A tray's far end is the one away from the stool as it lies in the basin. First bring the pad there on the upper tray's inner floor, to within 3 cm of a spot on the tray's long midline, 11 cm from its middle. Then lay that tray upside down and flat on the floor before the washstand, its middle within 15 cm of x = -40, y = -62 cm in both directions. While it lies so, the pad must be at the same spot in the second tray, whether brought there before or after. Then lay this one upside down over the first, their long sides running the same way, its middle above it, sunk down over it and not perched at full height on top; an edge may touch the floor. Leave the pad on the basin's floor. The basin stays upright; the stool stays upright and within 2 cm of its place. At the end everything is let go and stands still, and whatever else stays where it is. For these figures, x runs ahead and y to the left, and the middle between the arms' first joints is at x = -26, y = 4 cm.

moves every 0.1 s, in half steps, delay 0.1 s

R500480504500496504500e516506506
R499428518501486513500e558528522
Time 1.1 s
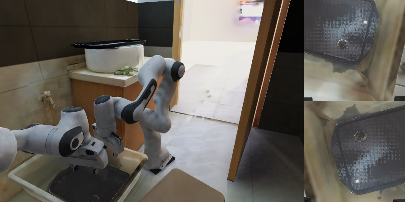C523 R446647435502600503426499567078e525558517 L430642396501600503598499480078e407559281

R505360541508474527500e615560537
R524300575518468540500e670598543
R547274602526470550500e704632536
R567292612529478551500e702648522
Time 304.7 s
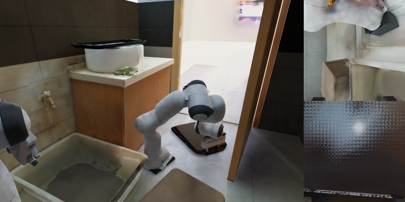C523 R613713526501600500591499542078e557586459 L379632400574556461451583526054e400555333

R508518532500494504500
R506518524
R504518520
R504518518
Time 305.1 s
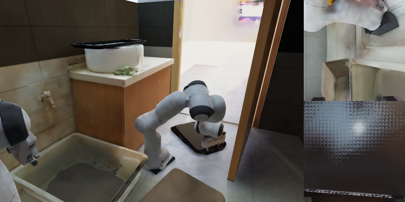C523 R614713528501600500590499543078e558586460 L379632400574556461451583526054e400555333

R504518518
R501518517
R500516515
R499516512
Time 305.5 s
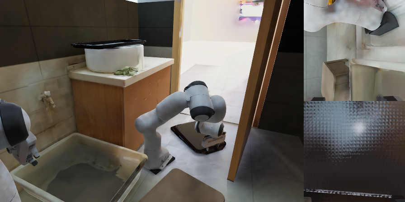C523 R614714530500600500590500544078e559587460 L379632400574556461451583526054e400555333

R500500500500500500500
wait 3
R499478498
R501456497
R502418504
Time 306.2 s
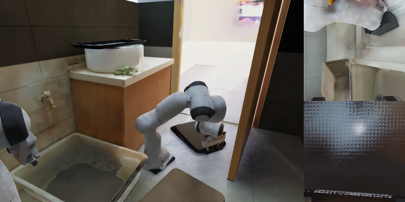C523 R614712531499600501590501543078e558586460 L379632400574556461451583526054e400555333

R501388506
R496392521496506495494
R487408534490512493494
R478434540489516494500
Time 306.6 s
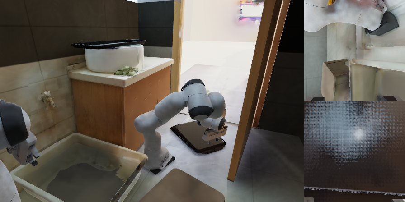C523 R616699538497600505591500541069e556583460 L379632400574556461451583526054e400555333

R474456555489520494495
R476468563489522494490
R478476564489520494500
R484476568488522492500
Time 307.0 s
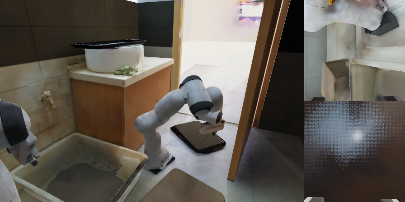C523 R611696548497600505594502535061e556581465 L379632400574556461451583526054e400555333

R492472571488522492492
R500470568488522492494
R503470571488522492491
R504470573490524491500
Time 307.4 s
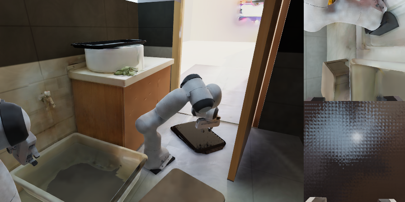C523 R608694561496600504596503527052e559581473 L379632400574556461451583526054e400555333

R505474570490522491493
R504476573491524491500
R505476575491524491493
R507476574491524491494
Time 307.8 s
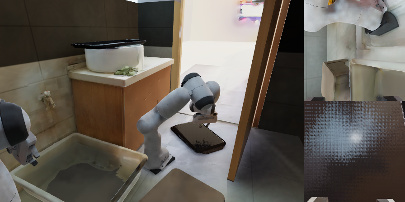C523 R606691574496600503598503518039e562581481 L379632400574556461451583526054e400555333

R506476576492522492490
R506476583494524492500
R507476580494522492494
R507478584497524493500
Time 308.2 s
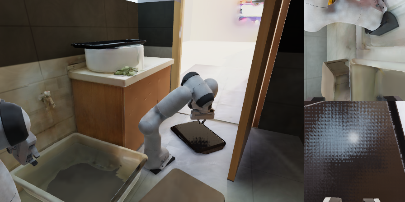C523 R603689588497600501600502508030e564582491 L379632400574556461451583526054e400555333

R506478587498524495492
R507480584498524495494
R507480589498524495491
R508480591498524495500
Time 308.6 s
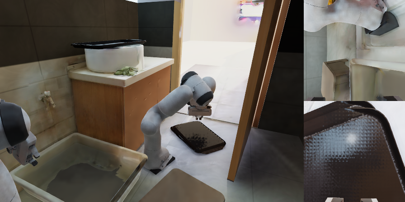C523 R601687601498600500600502499013e565584500 L379632400574556461451583526054e400555333

R509478588499524494493
R508476591499524494500
R510476587500524496494
R512476580500522496495
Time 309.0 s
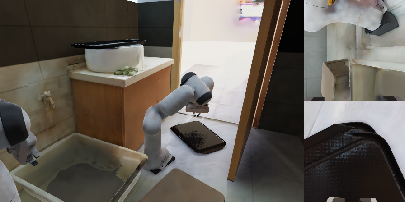C523 R599686612497600500600503491007e566587508 L379632400574556461451583526054e400555333

R514476566499518494500
R516478556499516494496
R517478547501516493495
R518476540501514493500
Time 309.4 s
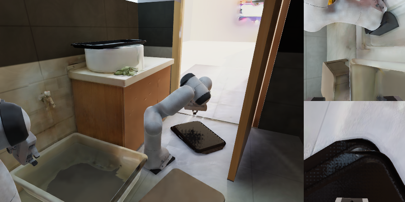C523 R598686621497600499599503486000e567590515 L379632400574556461451583526054e400555333

R518476536501514493500
R516474530501512493500
R517474529501512493500
R517474528501512493500
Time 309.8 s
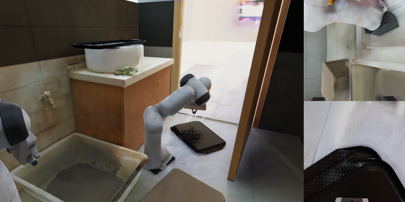C523 R598685624497600499598503483000e567591518 L379632400574556461451583526054e400555333

R517474528501512493500
R518474525501510493500
R517474519500508491500
R517476514500508491500
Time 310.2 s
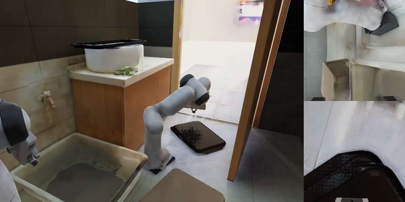C523 R598685627496600499598504481000e567592519 L379632400574556461451583526054e400555333

R517476510500508491500
R519476509501508493500
R519474509501508493500
R517476508501506493500
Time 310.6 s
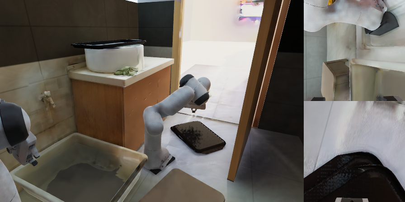C523 R598685628497600500598503479000e566592520 L379632400574556461451583526054e400555333

R511482504499504494500
R504488498
R502492495
R501494493
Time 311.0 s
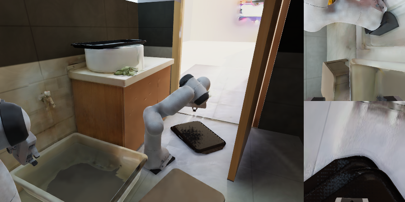C523 R600683629498600500597502477000e566592521 L379632400574556461451583526054e400555333

R501496493
R499498494
R496502495
R496504495
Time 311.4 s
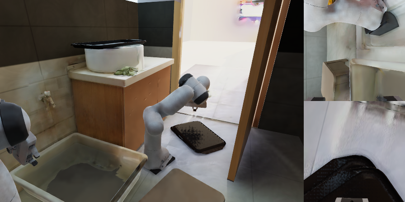C523 R600682629500600500597500477000e565591521 L379632400574556461451583526054e400555333

R494504496
R496504495
R497502497
hold
